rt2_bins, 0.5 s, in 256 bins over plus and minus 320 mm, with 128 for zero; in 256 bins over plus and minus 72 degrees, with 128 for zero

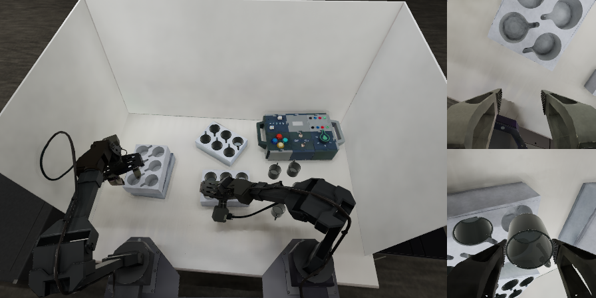R 264 37 125, 30 41 -86, 0 90 43, 50. L 262 323 242, 1 -1 -100, 39 -92 1, 46. Camera -104 -24 1030, 53 2 -85, 0 -100 -2

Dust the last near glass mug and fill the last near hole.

0 128 129 124 123 132 128 118 128 128 128 128 128 128 81
